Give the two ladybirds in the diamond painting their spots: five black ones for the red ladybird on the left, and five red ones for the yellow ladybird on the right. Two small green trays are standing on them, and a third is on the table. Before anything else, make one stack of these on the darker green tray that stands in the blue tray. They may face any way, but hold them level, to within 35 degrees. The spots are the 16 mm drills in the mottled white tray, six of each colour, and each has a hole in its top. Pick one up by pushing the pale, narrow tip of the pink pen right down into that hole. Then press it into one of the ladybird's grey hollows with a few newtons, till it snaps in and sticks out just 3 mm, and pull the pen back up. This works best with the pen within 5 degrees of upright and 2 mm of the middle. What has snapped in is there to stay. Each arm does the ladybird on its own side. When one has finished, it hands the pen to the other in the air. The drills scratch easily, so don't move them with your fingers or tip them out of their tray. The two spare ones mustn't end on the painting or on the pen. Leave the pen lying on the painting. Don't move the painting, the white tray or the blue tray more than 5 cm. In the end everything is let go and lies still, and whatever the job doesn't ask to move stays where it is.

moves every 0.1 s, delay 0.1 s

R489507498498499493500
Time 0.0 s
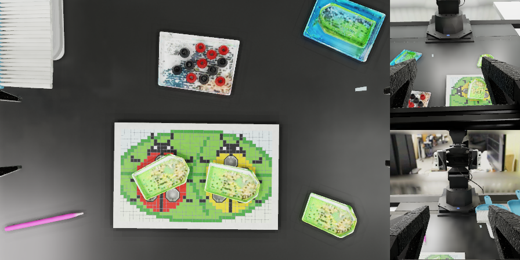C589 R535600250401486501500503600059 L449613250600501499499502400059

R479514496497498486500
R466524493495497477500
R459529490494497472500
R457536486494497468500
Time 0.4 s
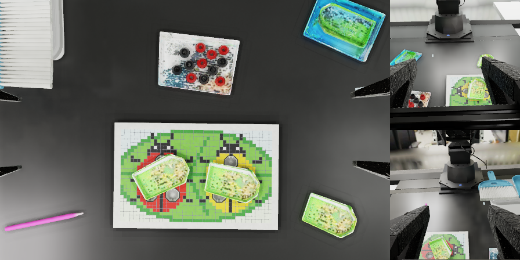C589 R526609250401511499500508600059 L449613250600501499499502400059

R458540484494497466500
R462544483494498465500
R466545482495499465500
R473547482496500466500
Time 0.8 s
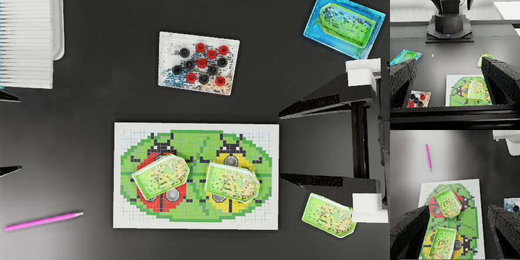C589 R512626245415553496504515599059 L449613250600501499499502400059

R477548481497500466500
R483549481498500466500
R487549481499501466500
R492547481500502466500
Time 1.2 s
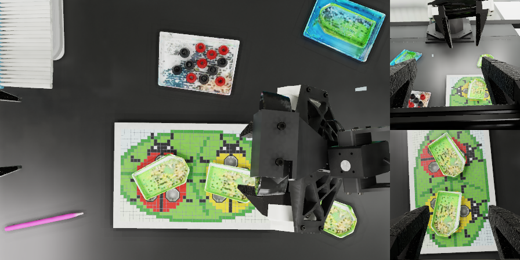C589 R506646240447584496513513598059 L449613250600501499499502400059

R496546481501502466500
R500539483501502471500
R502533485502502474500
R502520488502501482500
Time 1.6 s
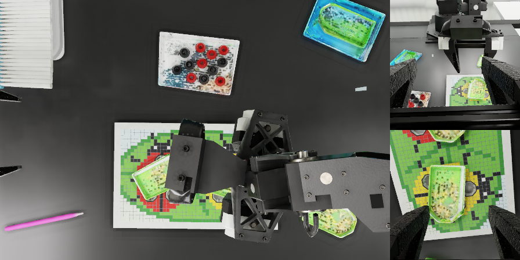C589 R506664236484599499521504598059 L449613250600501499499502400059

R501512490501500487500
R499501493500500495500
R497494495
R497490496
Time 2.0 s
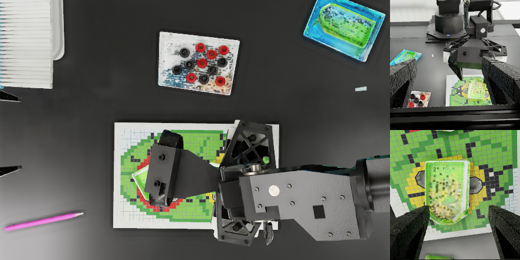C589 R507670234497600501522500598059 L449613250600501499499502400059

R497490496
R497490496
R497491496
R498492497
R498493499
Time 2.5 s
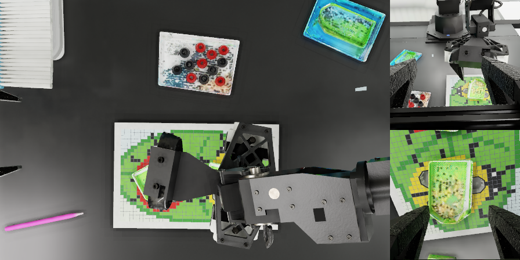C589 R506668233496600500521501598059 L449613250600501499499502400059

R499496500
R499498500
hold
hold
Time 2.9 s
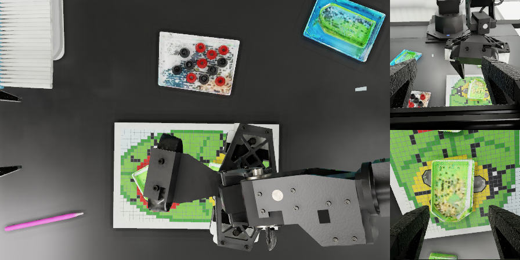C589 R506667233495600500521501598059 L449613250600501499499502400059

hold
R499504495
R498507490
R498513490
R500519495501500498500
R501522499501500497500
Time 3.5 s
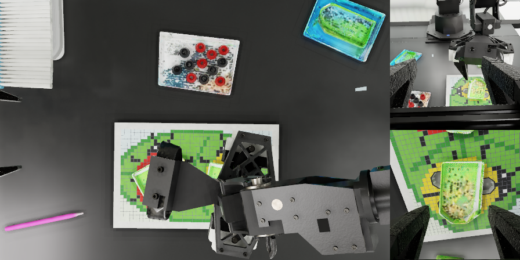C589 R505669230494600500522502598059 L449613250600501499499502400059

R502522501501500496500
R502522501501500496500
R503521501501500496500
R502518501501500497500
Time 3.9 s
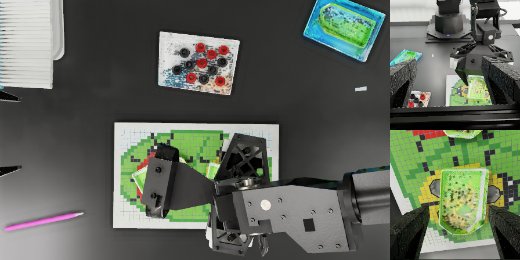C589 R505674230497600500522500598059 L449613250600501499499502400059

R502515501
R502511501
R503509501
R503508501
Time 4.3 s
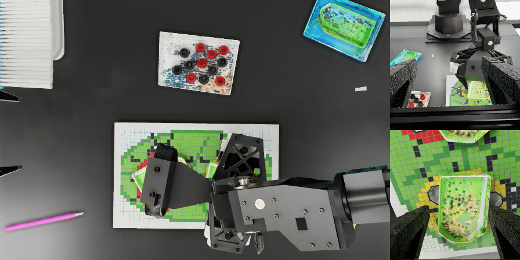C589 R505676230497600501522500598059 L449613250600501499499502400059

R504508501
R504508501
R504508501
R503506501
R503504501
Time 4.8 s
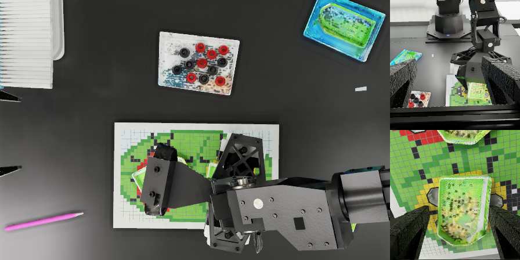C589 R505677231498600501522500598059 L449613250600501499499502400059

R502503501
R502502500
hold
hold
R501501500500500499479
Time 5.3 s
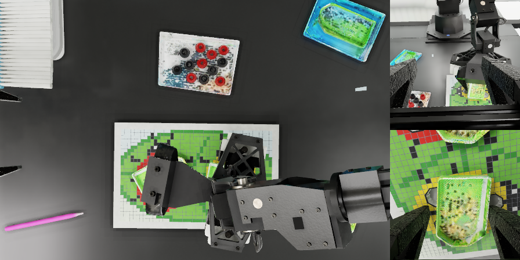C589 R505678231498600501522499598059 L449613250600501499499502400059

R501501500500500499479
R501501501500500499486
R500501502500500499493
R500501502500500499493
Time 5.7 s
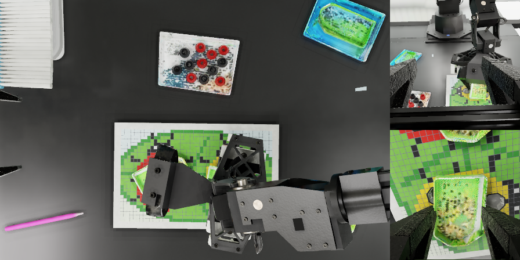C589 R505678230498600501522500598046 L449613250600501499499502400059

R500501501500500499493
R500488502
R501475502
R511468519500502500490
R518463534499504503490
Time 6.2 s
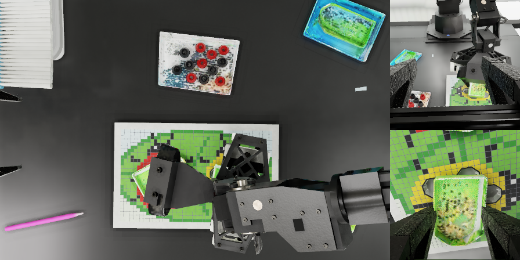C589 R508674231503600502521498598046 L449613250600501499499502400059

R531474552499506503490
R539485561500508502490
R543491564500508502490
R544493564500507502490
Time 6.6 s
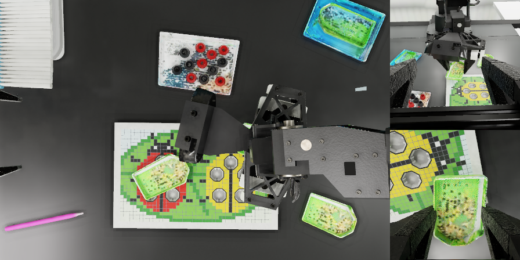C589 R521669251503600501529498596045 L449613250600501499499502400059

R544495564500507502490
R544496563500508502490
R544496562500508502490
R544496562500508502490
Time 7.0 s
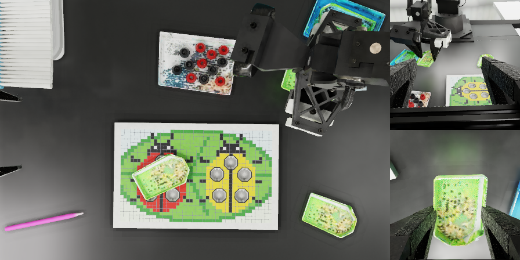C589 R537668273502600501537499593045 L449613250600501499499502400059

R537504553500507502490
R531512544500506502490
R516517525500503502490
R506520511
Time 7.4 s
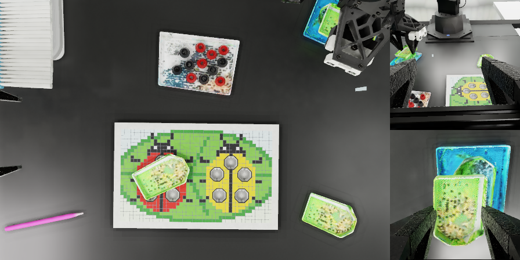C589 R549671290501600500543499590045 L449613250600501499499502400059

R500514502
R499506500
hold
hold
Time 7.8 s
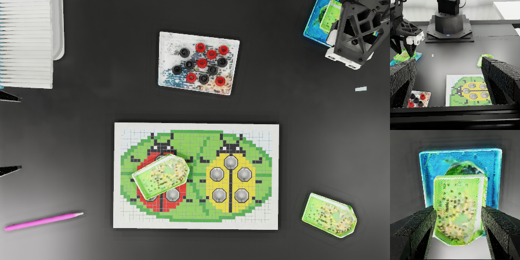C589 R549675290500600501543499590045 L449613250600501499499502400059

hold
R497502502
R496504504
R497504504
R497502503
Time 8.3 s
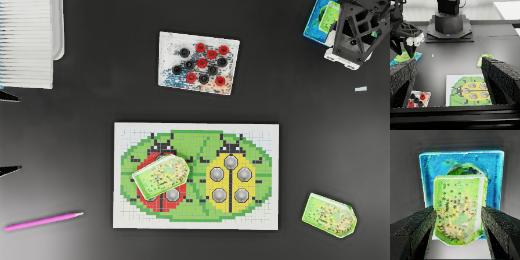C589 R549676290501600500543500590045 L449613250600501499499502400059

R497501503
R497501503
R497501502
R497501502
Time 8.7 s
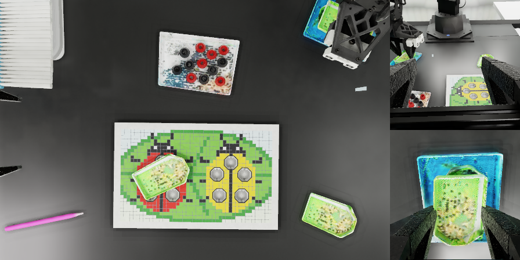C589 R549677290500600500543500590045 L449613250600501499499502400059

R497500501
R498500502
R498500502500500500514
R497500502501500500514
R498500501501500500511
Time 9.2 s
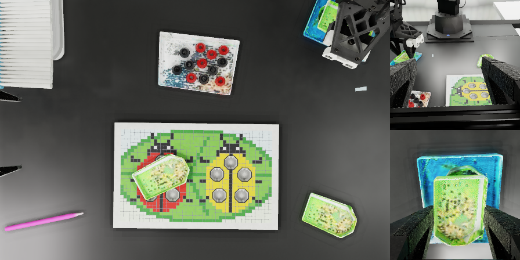C589 R549677290501600500543500590056 L449613250600501499499502400059

R498498501
R498498501
R498498501
hold
